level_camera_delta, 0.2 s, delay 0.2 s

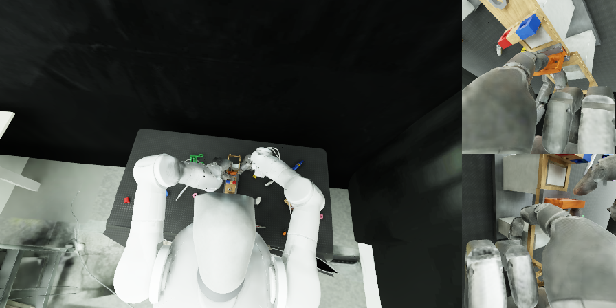R 74 1156 436, -52 74 -43, -36 -65 -67, 4, tips -36 -91 189, -34 -98 189, -21 -77 97, -3 -80 91, 17 -87 79. L 20 1122 420, 27 96 -5, -3 6 100, 16, tips -41 88 192, -40 109 191, -20 80 100, 0 82 92, 19 85 84. Camera 1242, 2 90 43, 100 -2 0

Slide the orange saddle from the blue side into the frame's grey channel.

R519478497500500500501t500500500m500500500 L482479516501499503513t499497501i499503502
